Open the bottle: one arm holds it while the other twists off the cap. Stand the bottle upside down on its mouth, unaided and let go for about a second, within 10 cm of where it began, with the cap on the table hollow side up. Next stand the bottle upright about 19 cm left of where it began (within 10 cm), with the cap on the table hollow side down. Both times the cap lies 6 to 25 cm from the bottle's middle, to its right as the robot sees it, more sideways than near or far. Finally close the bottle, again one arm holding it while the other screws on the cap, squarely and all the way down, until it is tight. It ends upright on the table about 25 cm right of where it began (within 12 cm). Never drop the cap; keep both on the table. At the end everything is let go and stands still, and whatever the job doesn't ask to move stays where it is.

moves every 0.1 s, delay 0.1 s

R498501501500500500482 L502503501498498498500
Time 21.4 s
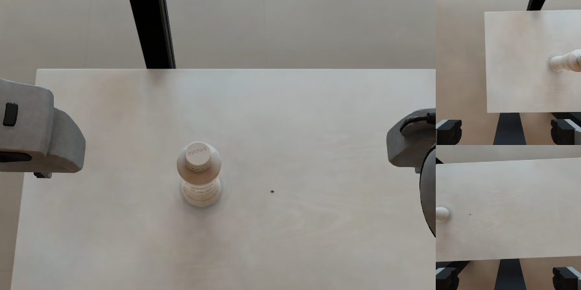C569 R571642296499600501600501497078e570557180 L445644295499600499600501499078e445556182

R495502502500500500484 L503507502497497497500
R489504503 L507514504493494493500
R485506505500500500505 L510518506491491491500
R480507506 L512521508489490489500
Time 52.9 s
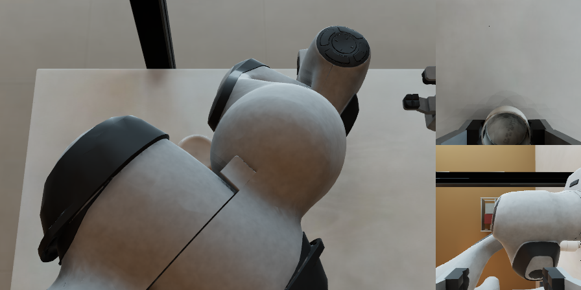C569 R566657328400500499500600500062e597566255 L544724340500600500499500600037e497596265

L497473497499500496490
L497475497498499493490
L499472495497499489490
L498473497497499490490
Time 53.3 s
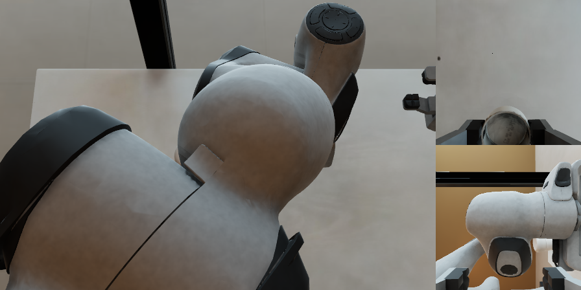C569 R566657328400500499500600500062e597566255 L544712339509600497499503600037e492587264

L495472496496499489490
L499473494495499486490
L498476495497499488490
L494474497497499489490
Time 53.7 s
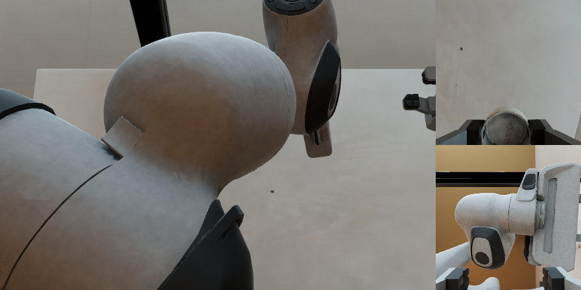C569 R566657328400500499500600500062e597566255 L543699339526596492498509600037e482579264

L499472494496499486490
L499475495497500488490
L495474496496500489490
L500472494495499487490
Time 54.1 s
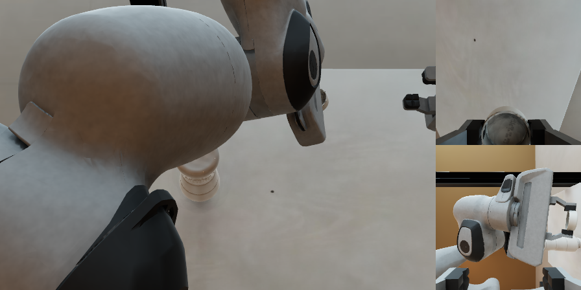C569 R566657328400500499500600500062e597566255 L541688337542590488498514599037e473572262

L499474496497499489490
L493476496498499488490
L496477493498498485490
L493475493500498481490
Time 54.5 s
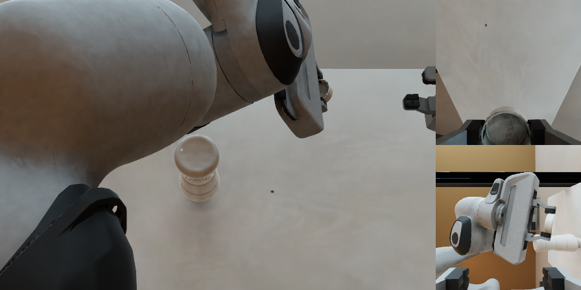C569 R566657328400500499500600500062e597566255 L541678336558580485499519598037e467568260

L489480493502499482490
L490488492503498482490
L490490492504498482490
L489487492504498482490
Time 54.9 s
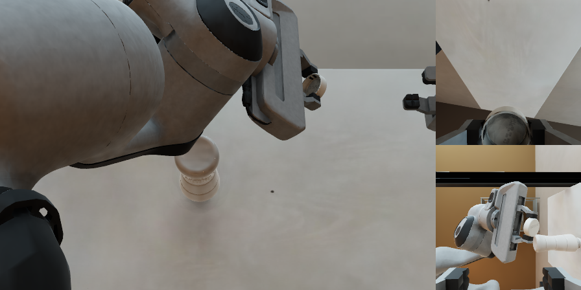C569 R566657328400500499500600500062e597566255 L537670334578562489502516599037e460564257

L489487492504498482490
L489488493504498482490
L489489492504498482490
R491500500 L489488492504498482490
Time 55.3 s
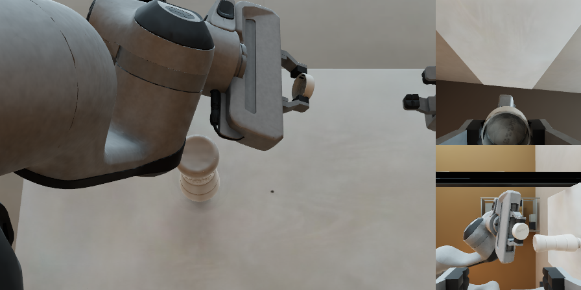C569 R566657328400500499500600500062e596566255 L533665331592539494502510600037e455562255

R482500500 L489488492504497482490
R470501500 L490489493504498485490
R465500500 L491491494503498487490
R468500499 L493492496502499489490
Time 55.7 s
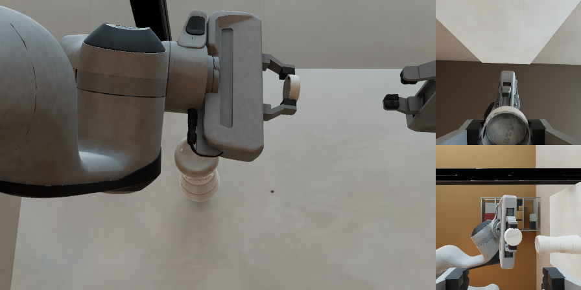C569 R557658328400500498500600500062e594565255 L528660328599516498501503600037e451562256

R469500500 L496495496502499491490
R470500500 L498496497502499492490
R472500500 L500496498502499494490
R476500500 L502499498501499497490
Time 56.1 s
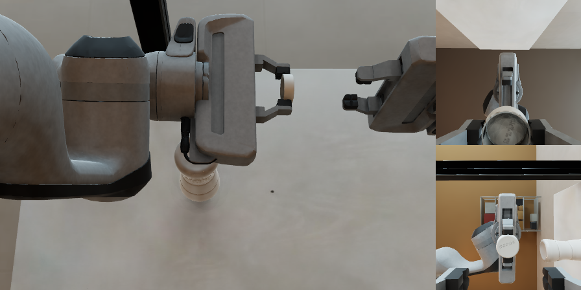C569 R544657327400500498500600500062e589564255 L527657327600503500500500600037e449563257

R482500500 L505500499
R486500500 L506500499500500499490
R488500500 L504501500
R490500500 L502501500
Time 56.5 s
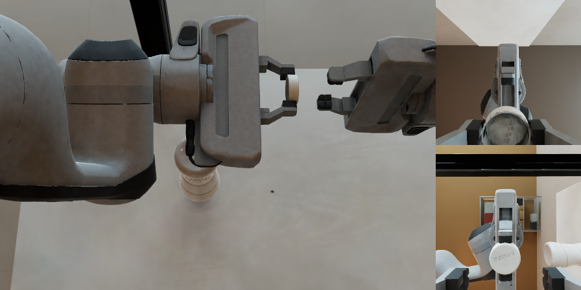C569 R536657327400500499500600500062e586563255 L529657327600500500500500600037e450563257

R490500500 L502501500
R491500500 L502500500
R494500500
R494500499
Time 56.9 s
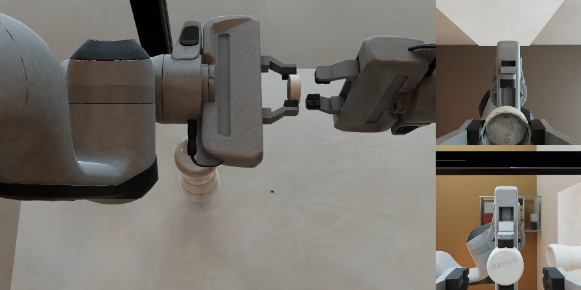C569 R533657328400500499500600500062e585563255 L529657327600500500500500600037e450563258

R493500500
R493500500
R496500500
hold
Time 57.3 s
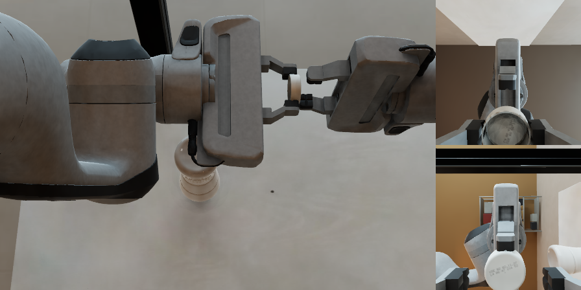C569 R530657327400500499500600500062e584562255 L529657327600500500500500600037e450563258

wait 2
R497500500
R494500501
R493500501
R494500501
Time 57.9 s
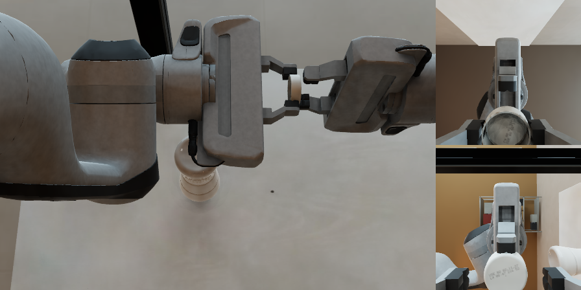C569 R529657328400500499500600500062e584562255 L529657327600500500500500600037e450563258

R495500501
R497500500500500500460
R498500500500500500460
R500500500500500500460
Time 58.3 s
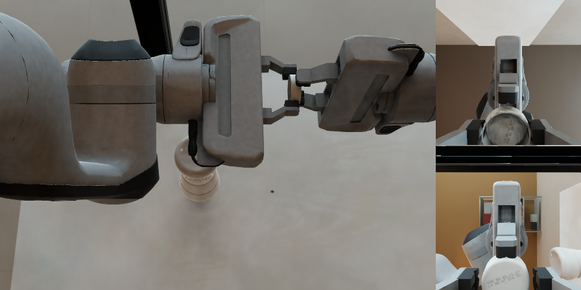C569 R527657328400500499500600500041e583562255 L529657327600500500500500600037e450563258

R500499500500500500463
R500499500500500500463
R500499500500500500463
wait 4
L500501500500500500526
L500501500500500500526
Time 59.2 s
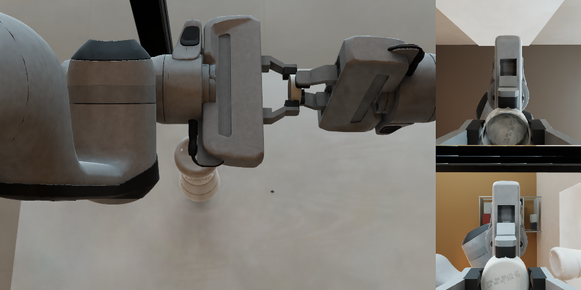C569 R527657328400500499500600500037e583562255 L529657327600500500500500600037e450563258

L500501500500500500525
L501499500500500500506
R500503500
hold
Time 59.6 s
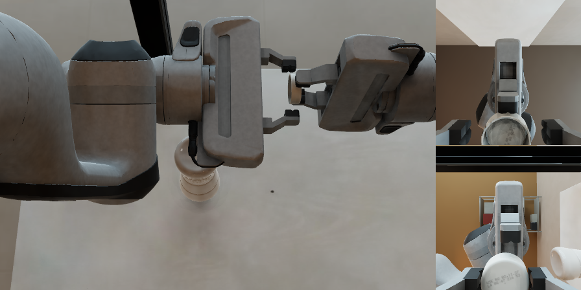C569 R527657328400500499500600500037e583562255 L529658327600500501499500600061e450563258

hold
hold
hold
L493500499500500500518
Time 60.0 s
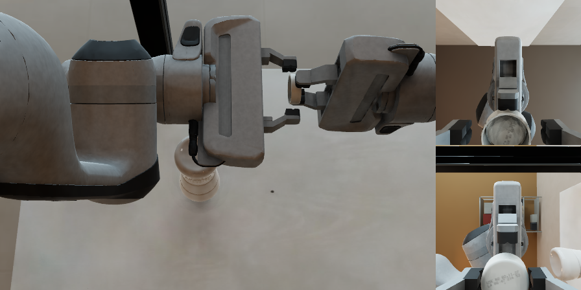C569 R527657328400500499500600500037e583562255 L529657327600500501499500600060e450563258

L486500499500500500518
L473502497500500500508
L466504494
L474503494
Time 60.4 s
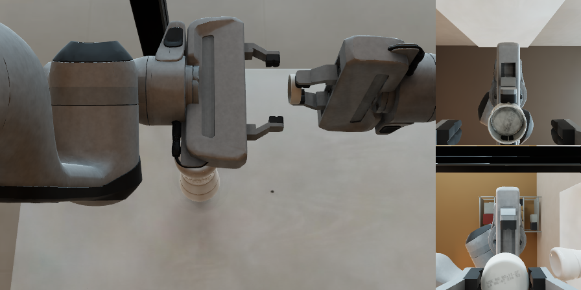C569 R527657328400500499500600500037e583562255 L522658326600501501499500600077e448562257

L477505492
L475508489
L468509487
L467509487
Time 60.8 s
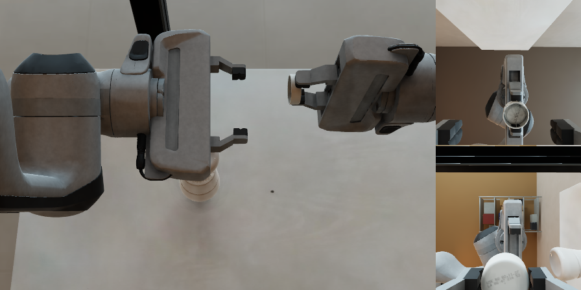C569 R527657328400500499500600500037e583562255 L511661323600501501499500600077e445562256

L471509486
L472510486
L471513488
L472517490
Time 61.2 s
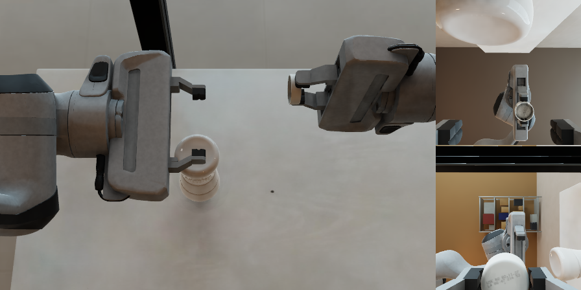C569 R527657328400500499500600500037e583562255 L498665318600501501499500600077e440562256

L475517492
L477521495
L478524497
L481526498
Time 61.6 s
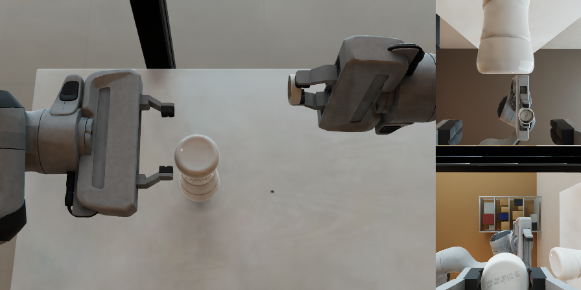C569 R527657328400500499500600500037e583562255 L488673315600501501499500600077e436566260

L485528499
L489530500
L492530501
L495527500
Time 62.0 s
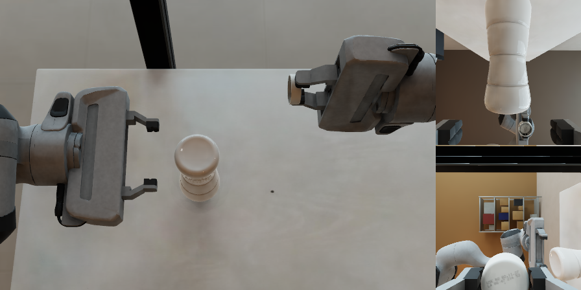C569 R527657328400500499500600500037e583562255 L482685314600501501499500600077e431573269

L498521501
L499518500
L500514500
L499511500
